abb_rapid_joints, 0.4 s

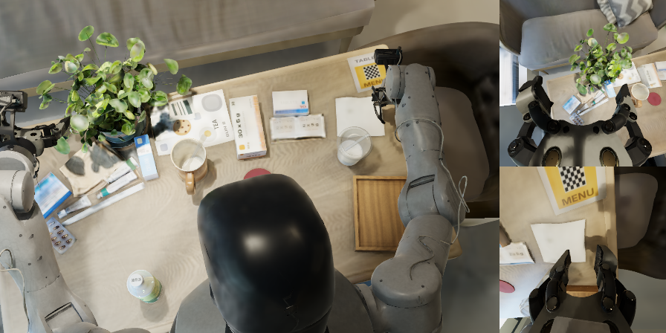R joints -38 -55 66 -43 -49 4 70, 529 -478 65, 22 -5 -97, -23 -97 0, 45. L joints 56 -62 -101 -103 50 -14 -78, 559 359 381, 80 -18 -57, -24 -97 -3, 121. Camera -34 44 1607, 29 -7 -95, -24 -97 0
T_ROB_R: MoveAbsJ [-37.5,-54.6,66.0,-43.5,-48.9,3.8,69.6], vmax, fine, tool0;
T_ROB_R: g_MoveTo 44.7;
T_ROB_L: MoveAbsJ [55.9,-61.9,-100.8,-103.4,50.4,-14.4,-77.6], vmax, fine, tool0;
T_ROB_L: g_MoveTo 120.6;

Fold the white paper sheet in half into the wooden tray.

T_ROB_R: MoveAbsJ [-37.4,-55.2,65.8,-41.3,-49.0,2.5,67.8], vmax, fine, tool0;
T_ROB_R: g_MoveTo 43.6;
